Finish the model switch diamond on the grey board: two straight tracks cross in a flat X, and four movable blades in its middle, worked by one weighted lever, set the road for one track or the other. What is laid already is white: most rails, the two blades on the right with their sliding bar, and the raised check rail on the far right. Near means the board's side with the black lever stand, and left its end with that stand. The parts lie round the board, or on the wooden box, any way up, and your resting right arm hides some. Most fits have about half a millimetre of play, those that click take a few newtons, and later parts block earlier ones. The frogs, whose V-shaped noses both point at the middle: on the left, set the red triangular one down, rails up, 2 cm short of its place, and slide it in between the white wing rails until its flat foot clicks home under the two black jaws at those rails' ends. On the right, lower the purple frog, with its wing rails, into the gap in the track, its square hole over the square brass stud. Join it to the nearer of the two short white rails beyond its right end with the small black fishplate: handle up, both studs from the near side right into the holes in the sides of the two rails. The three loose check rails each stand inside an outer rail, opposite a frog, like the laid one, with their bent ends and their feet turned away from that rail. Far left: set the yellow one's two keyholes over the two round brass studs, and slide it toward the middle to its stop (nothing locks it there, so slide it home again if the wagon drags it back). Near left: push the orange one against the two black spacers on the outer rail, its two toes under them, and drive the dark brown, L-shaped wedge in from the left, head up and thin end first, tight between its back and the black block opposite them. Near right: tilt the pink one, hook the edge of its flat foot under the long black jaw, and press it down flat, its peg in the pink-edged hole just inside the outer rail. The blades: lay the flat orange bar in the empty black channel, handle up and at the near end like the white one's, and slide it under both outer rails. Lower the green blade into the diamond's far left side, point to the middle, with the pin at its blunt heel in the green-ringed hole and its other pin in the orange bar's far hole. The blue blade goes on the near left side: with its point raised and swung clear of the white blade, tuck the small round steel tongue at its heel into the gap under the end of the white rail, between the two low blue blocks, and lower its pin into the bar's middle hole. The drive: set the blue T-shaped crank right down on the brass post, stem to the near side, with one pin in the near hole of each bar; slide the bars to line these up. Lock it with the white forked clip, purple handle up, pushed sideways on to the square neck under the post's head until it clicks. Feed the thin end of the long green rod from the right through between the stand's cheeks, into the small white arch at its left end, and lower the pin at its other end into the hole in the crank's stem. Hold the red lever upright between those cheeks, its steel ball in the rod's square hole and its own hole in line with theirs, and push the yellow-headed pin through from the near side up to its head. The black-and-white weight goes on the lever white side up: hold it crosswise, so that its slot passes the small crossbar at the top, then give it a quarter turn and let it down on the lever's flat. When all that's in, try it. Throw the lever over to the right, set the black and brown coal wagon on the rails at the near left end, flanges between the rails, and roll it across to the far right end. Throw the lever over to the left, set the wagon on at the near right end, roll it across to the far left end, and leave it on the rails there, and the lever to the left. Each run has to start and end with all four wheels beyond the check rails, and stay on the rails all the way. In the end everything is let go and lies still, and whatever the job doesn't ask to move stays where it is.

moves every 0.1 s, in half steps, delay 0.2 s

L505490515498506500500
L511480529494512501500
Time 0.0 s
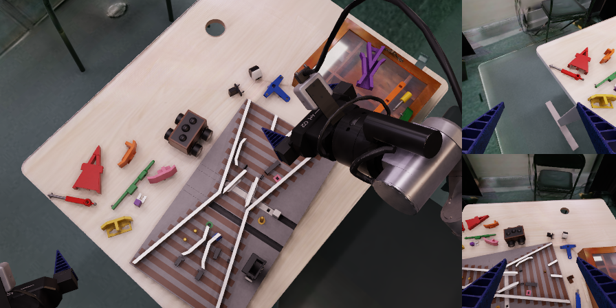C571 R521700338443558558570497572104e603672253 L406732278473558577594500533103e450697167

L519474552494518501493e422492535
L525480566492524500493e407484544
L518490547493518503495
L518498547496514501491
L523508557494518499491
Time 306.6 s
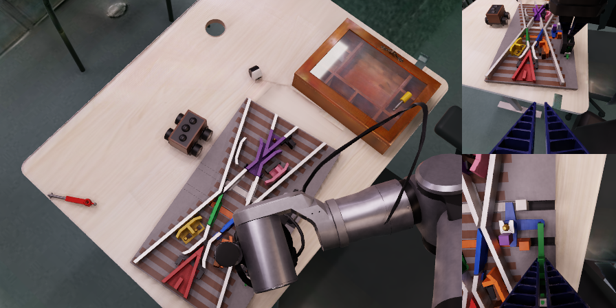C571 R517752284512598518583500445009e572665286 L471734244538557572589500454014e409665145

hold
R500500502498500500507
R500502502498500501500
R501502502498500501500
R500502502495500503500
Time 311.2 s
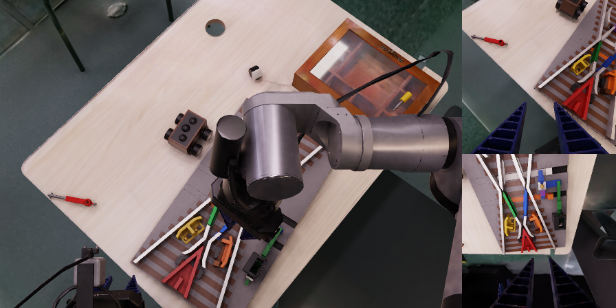C571 R498710286487598484578500437024e573645294 L447731272502578562599492507041e409678177

R444470509481506512500 L458508548493476503508
R434464517480508514500 L456506557495474503505
R435472515480508514500 L456510557495474503505
R433480515478508515500 L451514558495472503505e512494560
R439486514478508513500 L455512551497474503500e509492556
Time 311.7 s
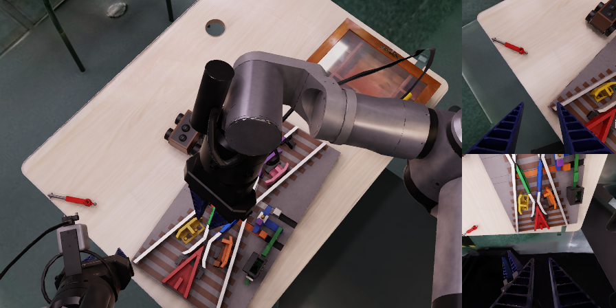C571 R484703289476592470574498433024e565646295 L439733284490581557596494526050e413680190

R441492515478508513500 L457518549497476503500
R440496512476508513500e453510499 L457524549497472503500
R450500511479508511500e459506499 L461520544499476504500
R454512512479508509500 L464522541499474504500
R455520510479506509500 L464528541501472504500
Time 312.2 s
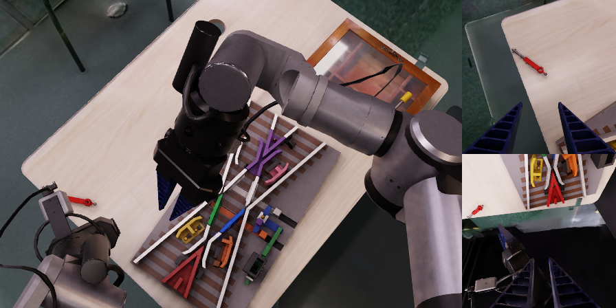C571 R470701292463581454570492429024e554650295 L428738297475582552588497547052e419680203

R461518507482506508500 L471524536501476504500
R480506506491504504500 L476524525499484504500
R493498503 L483522521501490502500
R498494500 L486522515501492502500
R499496498 L489518510500494502500
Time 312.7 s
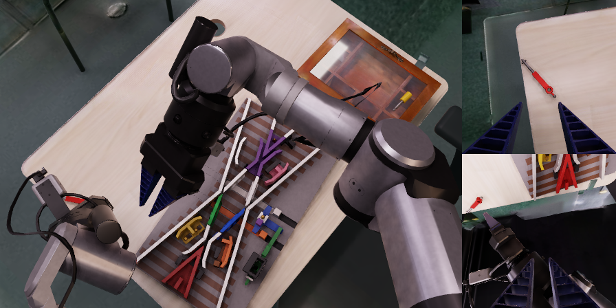C571 R463705294457573447568488427024e546652294 L422745304463581547578499562052e426680212

R499496498 L491512510500494502500e502490517
R499496498 L491510510e499488514
L493510511502498500500
L492510506502496500500
L494510507501496502500
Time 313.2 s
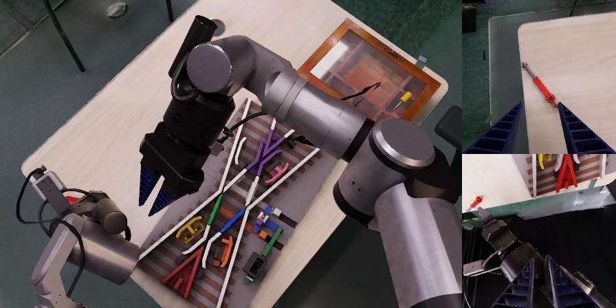C571 R463705294457573447568488428024e546652294 L420748307460580545575500566052e428679215

L496506507
L497502503
hold
hold
hold
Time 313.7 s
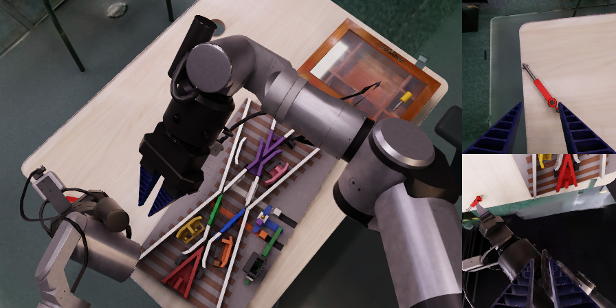C571 R463705293457573447568488428024e546652294 L419750308459579545574500567052e429678217

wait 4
L495506505500498500482
L492514508498498500482
L494516509498500500489
L494516509
L497512505
L499512506
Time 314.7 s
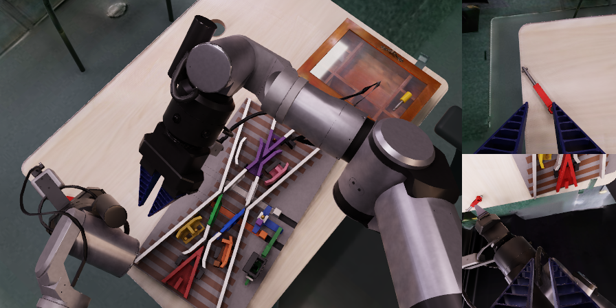C571 R463705293457573447568488428024e546652294 L417752309458579544574501567035e431677219

L496514507498500500500e504486519
L496516507e503484521
L490510508
L493512504
L499512506
